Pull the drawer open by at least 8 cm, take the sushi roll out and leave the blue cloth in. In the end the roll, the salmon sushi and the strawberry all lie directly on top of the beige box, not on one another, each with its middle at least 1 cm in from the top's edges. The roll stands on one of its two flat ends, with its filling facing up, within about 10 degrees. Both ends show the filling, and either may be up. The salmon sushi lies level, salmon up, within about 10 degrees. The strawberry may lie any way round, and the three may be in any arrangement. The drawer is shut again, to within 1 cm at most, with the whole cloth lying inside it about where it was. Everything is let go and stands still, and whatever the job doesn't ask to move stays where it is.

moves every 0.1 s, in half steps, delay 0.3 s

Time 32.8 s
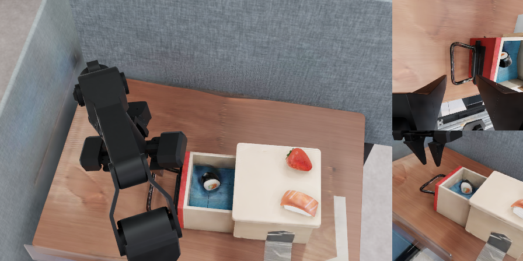C559 R480752379526596495596473488045

R561456482514496531500
R536474490509498518500
R511492496504498506500
hold
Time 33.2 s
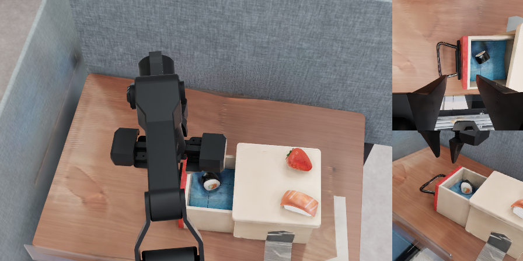C559 R493743376505600506599495488045

hold
hold
hold
R505504503497496496500
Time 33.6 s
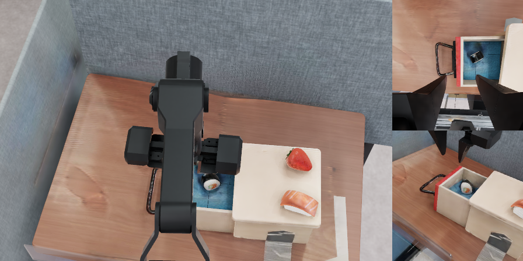C559 R495740375500600509599501489045

R520516509488482492500
R534528516477466487500
R547538517468454483500
R551542517465452486500
R544538514468456492500
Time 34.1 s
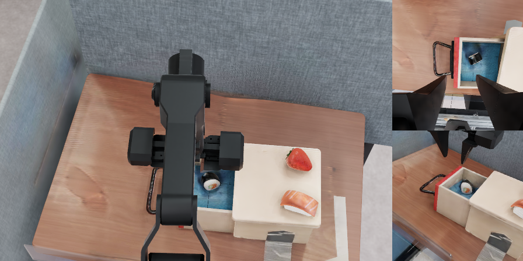C559 R498742377502600504600498498045

R529526509480472495500
R514510504492488498500
hold
hold
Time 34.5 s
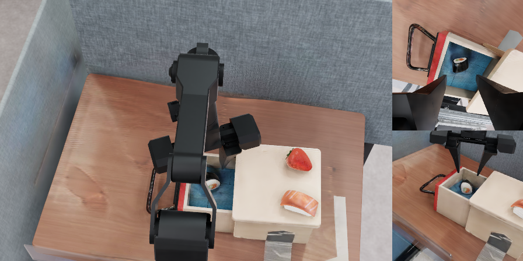C559 R507750380511598484595494529045

hold
hold
R498512499
R500524500
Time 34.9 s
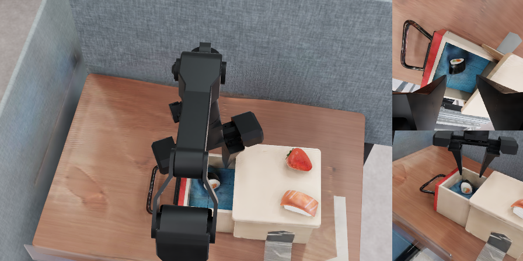C559 R508751380512598483595494532045

R501532498
R502530501500502500500
R500530500
R501530498
R501532498500502500500
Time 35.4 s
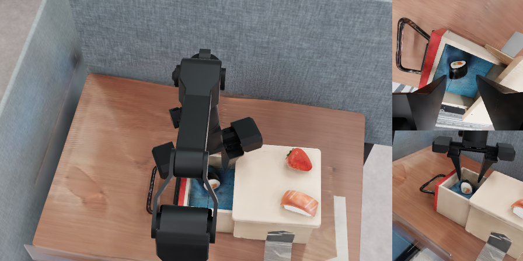C559 R508755380512598483595494532045

R501528498
R500514500500502500495
R501506498500502500495
R501504498498500499490
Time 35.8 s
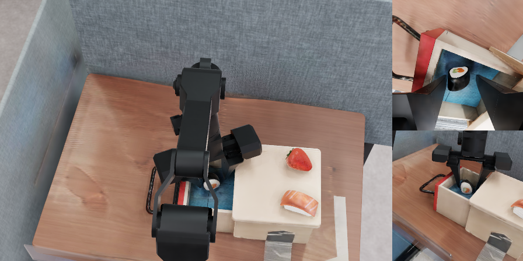C559 R508761380512598483595494531045

R500502500498500499490
R500500500500500500490
R502502501500502500490
R501502498500502500490
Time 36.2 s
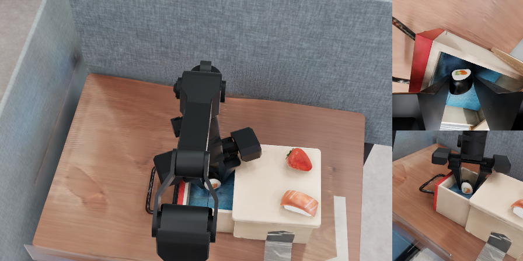C559 R508762380511598482595494531034

R500500500500500500490
R500500500500500500490
R500500500500500500495
R500500500500500500495
